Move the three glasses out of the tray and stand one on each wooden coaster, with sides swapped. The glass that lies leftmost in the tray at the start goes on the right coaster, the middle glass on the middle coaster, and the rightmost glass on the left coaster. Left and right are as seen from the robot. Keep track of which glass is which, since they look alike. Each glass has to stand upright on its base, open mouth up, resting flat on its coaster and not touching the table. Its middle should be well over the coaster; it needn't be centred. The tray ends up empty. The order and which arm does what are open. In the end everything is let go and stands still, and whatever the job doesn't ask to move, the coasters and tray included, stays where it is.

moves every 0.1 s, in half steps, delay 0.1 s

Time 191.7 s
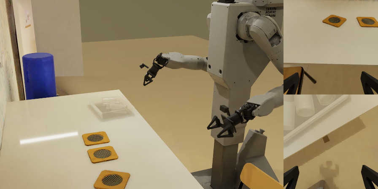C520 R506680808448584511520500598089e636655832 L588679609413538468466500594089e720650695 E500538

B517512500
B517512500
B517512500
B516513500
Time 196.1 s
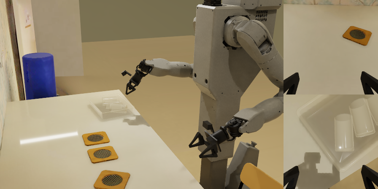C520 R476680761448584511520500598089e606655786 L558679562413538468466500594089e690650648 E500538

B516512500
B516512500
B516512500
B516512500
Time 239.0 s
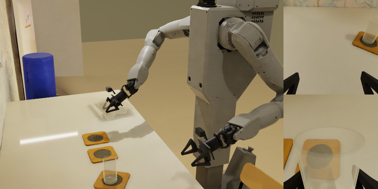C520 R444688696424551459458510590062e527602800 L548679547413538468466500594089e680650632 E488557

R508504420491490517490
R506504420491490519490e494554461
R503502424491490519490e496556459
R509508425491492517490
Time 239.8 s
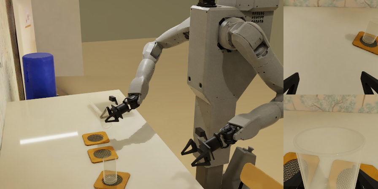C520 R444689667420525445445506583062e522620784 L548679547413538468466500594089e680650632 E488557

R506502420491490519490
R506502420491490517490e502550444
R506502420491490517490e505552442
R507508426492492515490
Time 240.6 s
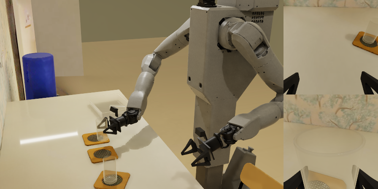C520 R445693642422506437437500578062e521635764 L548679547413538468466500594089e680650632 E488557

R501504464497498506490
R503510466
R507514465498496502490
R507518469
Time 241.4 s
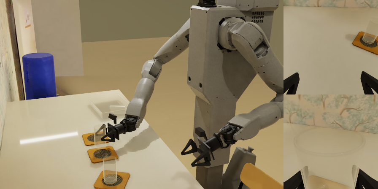C520 R443700633423503437437499577062e522642753 L548679547413538468466500594089e680650632 E488557

R510532487
R508516487
R507510491
R507510491
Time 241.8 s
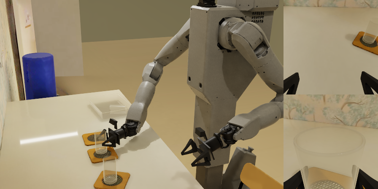C520 R444705632423504437437500577062e524644750 L548679547413538468466500594089e680650632 E488557

R507514491
R507514493
R509514493e516514488
R509512493e518516489
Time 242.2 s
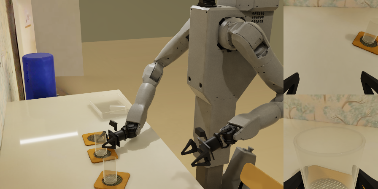C520 R443708632423503436436499577062e525645748 L548679547413538468466500594089e680650632 E488557

R509514495
R513512496
R511508494
R509506495
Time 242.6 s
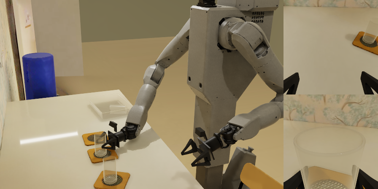C520 R443708631422502437437500578062e526647746 L548679547413538468466500594089e680650632 E488557

R509506497
R509506497
R509504497
R506504499
R504504499
R504502499
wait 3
R502500500500500500529
R502500500500500500529
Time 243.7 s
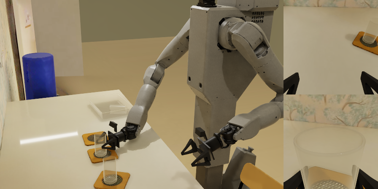C520 R443708631423502437437500577069e526647746 L548679547413538468466500594089e680650632 E488557

R500500500500500500521
R496494499
R496494499
R496496499
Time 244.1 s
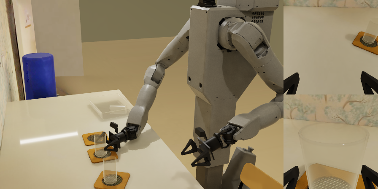C520 R444709631423502436436500577089e527647747 L548679547413538468466500594089e680650632 E488557

R498496500
R498496502
R498496502
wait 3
R514490516
R529482535
R536478554
R538486568
R536486572e527482577
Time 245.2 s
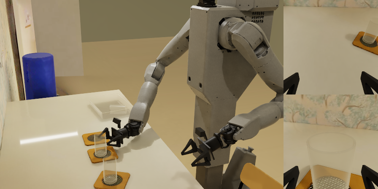C520 R450704638423501436436500577089e528644757 L548679547413538468466500594089e680650632 E488557

R530480569503502496500e527480575
R526482571503504490500
R519480572506504487500
R511478576507508483500
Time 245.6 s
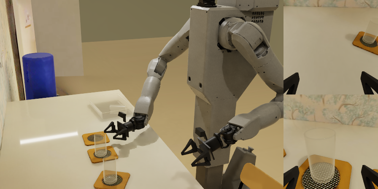C520 R456701650423507437437502577089e532639771 L548679547413538468466500594089e680650632 E488557

R506478580507510479500
R505476576510510477485
R507478574510508475485
R507478576510508475492e516450565
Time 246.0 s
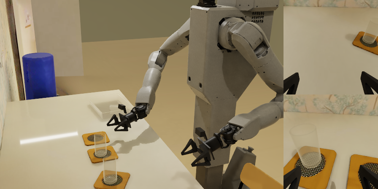C520 R457696665421524443443507582073e533630784 L548679547413538468466500594089e680650632 E488557

R504478578510510475500e519450562
R510488578510510473500
R513494577510508473500
R506490578510510475500
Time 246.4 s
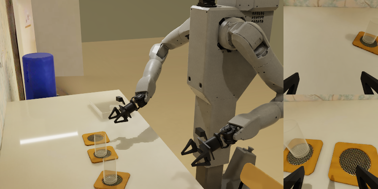C520 R458693677423539450450511586073e535621794 L548679547413538468466500594089e680650632 E488557

R500486579512510475500
R499486577512510475500
R497488576510510475500
R495490576510510475500
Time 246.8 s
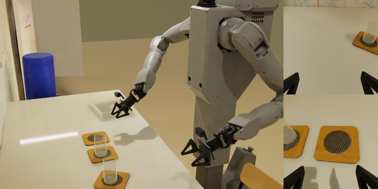C520 R459692694430559460459514590073e536608803 L548679547413538468466500594089e680650632 E488557

R494492578510510475500
R495494576510510475500
R493494576510508475500
R493496574510508475500
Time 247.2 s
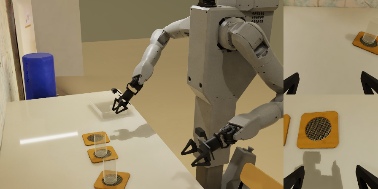C520 R459692709441574468468515594073e537598808 L548679547413538468466500594089e680650632 E488557

R491496575510510477500e511464520
R490498577510510477500e512468516
R498508583512510474500
R508516584512510472500
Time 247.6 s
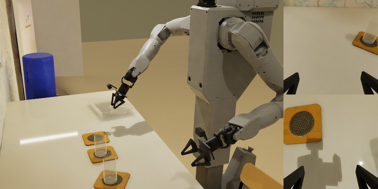C520 R457691723453585476477514596073e538591811 L548679547413538468466500594089e680650632 E488557

R494504578510512475500
R492500578510510475500
R486494579512510475500
R486494577512512475500
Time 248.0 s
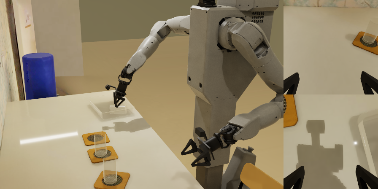C520 R458693738470594486486510598073e539587813 L548679547413538468466500594089e680650632 E488557

R489496575510512477500
R489498571508510477500
R491500573510510477500
R488498563509508481500
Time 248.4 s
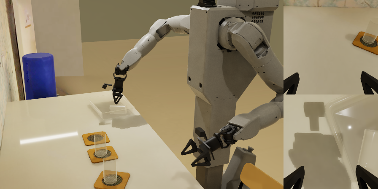C520 R457693753486599494494505600073e538585813 L548679547413538468466500594089e680650632 E488557

R493498549506506485500
R494498538504506488500
R495500532501506490500
R496502530501504492500
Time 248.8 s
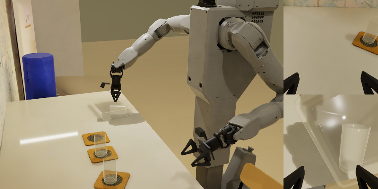C520 R456693762495600498498502600073e538585813 L548679547413538468466500594089e680650632 E488557

R497502534503504492500
R497504532503502494500
R497506532501502494500
R499510530
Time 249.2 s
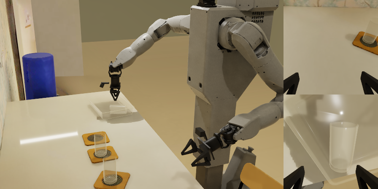C520 R455694768500600500500500600073e538585813 L548679547413538468466500594089e680650632 E488557

R501514531501502496500
R504518529
R504524527
R506528517
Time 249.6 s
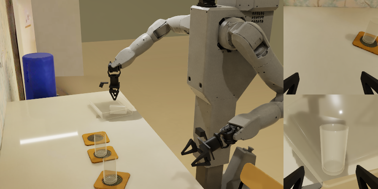C520 R454696774500600500501500600073e538586813 L548679547413538468466500594089e680650632 E488557

R507528507
R506524499
R504516499
R504512501
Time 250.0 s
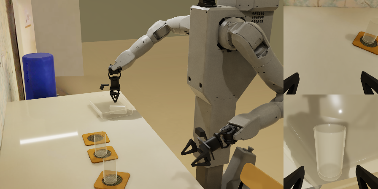C520 R455700775501600500500500600073e537588812 L548679547413538468466500594089e680650632 E488557

R502514502
R502516502
R504520499
R504516499
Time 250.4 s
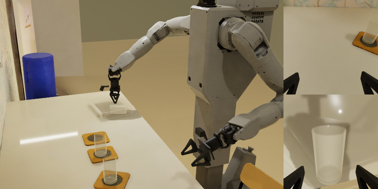C520 R455703775501600500500500600073e537589812 L548679547413538468466500594089e680650632 E488557

R502510500
R502504500
hold
hold
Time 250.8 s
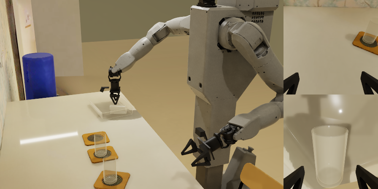C520 R455704775501600500500500600073e537590811 L548679547413538468466500594089e680650632 E488557

hold
R504520503500502500500
R506538503
R508550501502502498500
R509552495
R503544492
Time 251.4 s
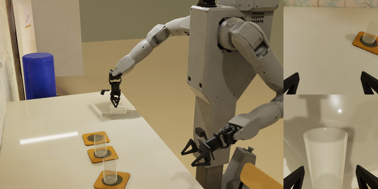C520 R455711776501600501502499600073e536594810 L548679547413538468466500594089e680650632 E488557

R501534496
R500524498
R500518500
R500512500
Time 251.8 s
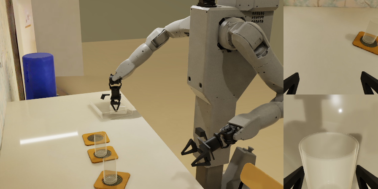C520 R456718775502600501502499600073e536599807 L548679547413538468466500594089e680650632 E488557

R500508500
R502508498e492492499
R502506498e490490499
R492496499498500502477
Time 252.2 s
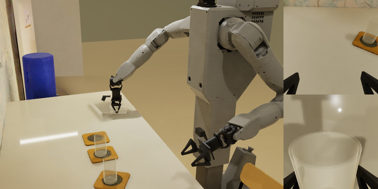C520 R458721776503600502501498600073e535599807 L548679547413538468466500594089e680650632 E488557

R480486497497502504477
R486488502499502504488
R493494503500502502489
R498494502500500500489
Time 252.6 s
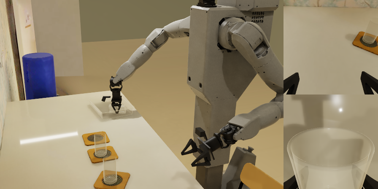C520 R457721775502600500502500600061e534599807 L548679547413538468466500594089e680650632 E488557

R498496500500500500489
R496466499
R496436499
R492406497500498510490
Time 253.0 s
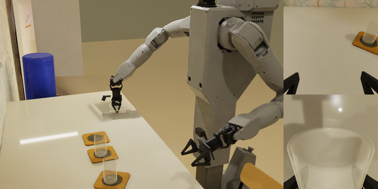C520 R458716774503600500502500600061e536595809 L548679547413538468466500594089e680650632 E488557

R484394496501496520490
R491396482500496528490
R492404474501494533490
R501444482499494520490
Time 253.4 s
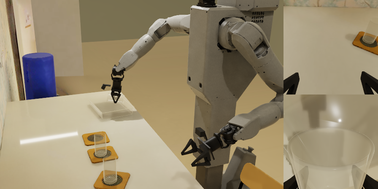C520 R454698772487599500500500600061e539583814 L548679547413538468466500594089e680650632 E488557

R505482495
R503504505
R504504501
R502504498
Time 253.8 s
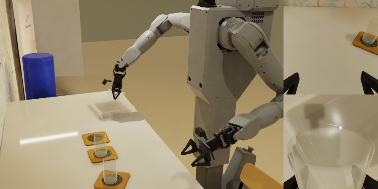C520 R455693770481598499498500600061e541577816 L548679547413538468466500594089e680650632 E488557

hold
hold
hold
hold
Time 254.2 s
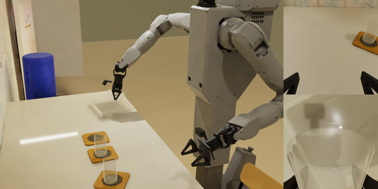C520 R455694770481598499498501600061e541578816 L548679547413538468466500594089e680650632 E488557

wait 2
R495492479
R488484458499500504490
R480478432496498514490
R479476414491494519490
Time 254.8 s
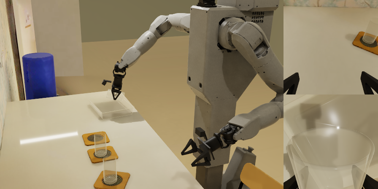C520 R453692765477597501499499600061e540579815 L548679547413538468466500594089e680650632 E488557

R480480418492492523490
R479482424494492529490
R481486424491490531490
R485492423492490529490
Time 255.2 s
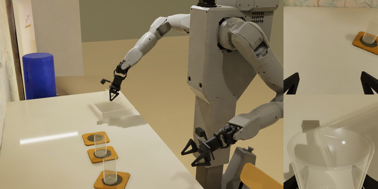C520 R447688750458590495493502600061e539582814 L548679547413538468466500594089e680650632 E488557

R487496425492492529490
R488498421492492529490
R488502419492490529490
R486502421492490529490
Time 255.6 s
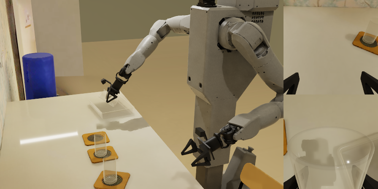C520 R442687737439578488486504599061e538588812 L548679547413538468466500594089e680650632 E488557

R488504421492492529490
R488504421490492529490
R486504419490490529490
R483504423491490531490e499568469
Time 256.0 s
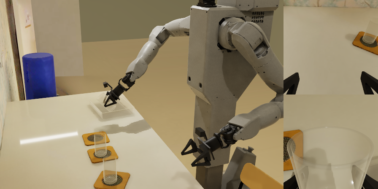C520 R440688722425563480478505598061e536598808 L548679547413538468466500594089e680650632 E488557

R481504426491492531490e501572466
R487512423492494529490
R492516422492492527490
R488506419490490529490
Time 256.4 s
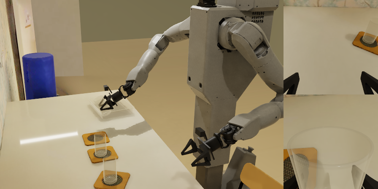C520 R435690708414544473472503596061e535611800 L548679547413538468466500594089e680650632 E488557

R483502423491492531490
R479500424491492531490
R480506430492494527490
R484506433492494525490
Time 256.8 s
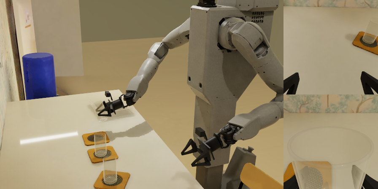C520 R432691695409523466466501594061e534623791 L548679547413538468466500594089e680650632 E488557

R487506441493494521490
R489504454494496515490e504542458
R490504462494496511490e505536464
R491508466495498509490
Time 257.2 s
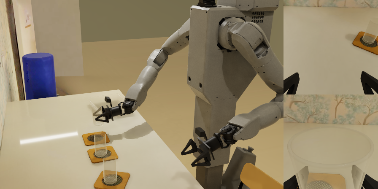C520 R430693686408512463463499593062e534631783 L548679547413538468466500594089e680650632 E488557

R493516469497498508490
R493514467497498506490
R493514469
R492514472
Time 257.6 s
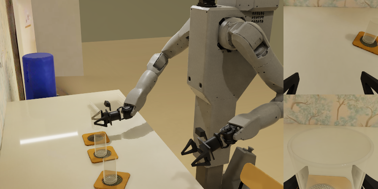C520 R428698682408508463462499593062e534637776 L548679547413538468466500594089e680650632 E488557

R495518477
R496524483
R498526486
R498524486
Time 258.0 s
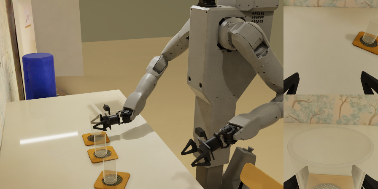C520 R427704679408508463462499593062e534640772 L548679547413538468466500594089e680650632 E488557

R498510488
R498506490
R498506490
R495508493e509514483
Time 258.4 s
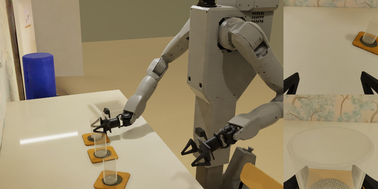C520 R427707678408508463462499593062e534642768 L548679547413538468466500594089e680650632 E488557

R497508491e510514485
R501510494
R503510492
R503512494
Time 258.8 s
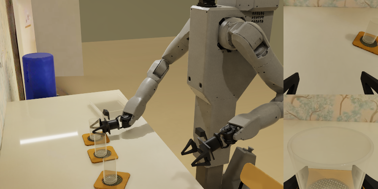C520 R426709677407506463463499593062e535644766 L548679547413538468466500594089e680650632 E488557

R503510496
R501506496
hold
hold
